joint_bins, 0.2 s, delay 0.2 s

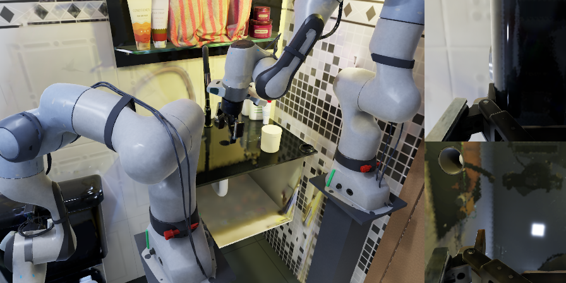R joints 89 -9 -46 -156 -29 156 -22, 304 2 297, 17 4 -98, -98 -2 -17, 88. L joints 47 81 12 -94 -131 82 79, 501 692 45, 100 -4 4, 4 -1 -100, 64. Camera -545 455 836, 78 -37 -51, -42 -91 0

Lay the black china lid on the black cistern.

128 128 128 128 128 128 128 255 128 128 128 128 129 128 128 71
